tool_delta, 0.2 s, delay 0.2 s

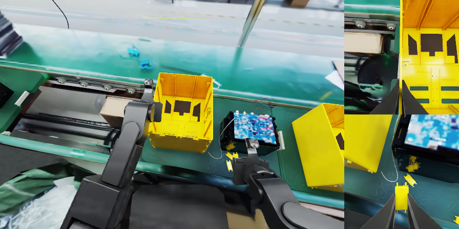R 220 544 117, -5 80 60, 100 1 7, 16. L -83 514 304, 8 84 54, 99 0 -13, 3. Base. Camera 667, -1 88 48, 100 1 0

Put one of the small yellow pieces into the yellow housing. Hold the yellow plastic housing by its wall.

R588459471507510485495 L500500500500500500497 B500500500
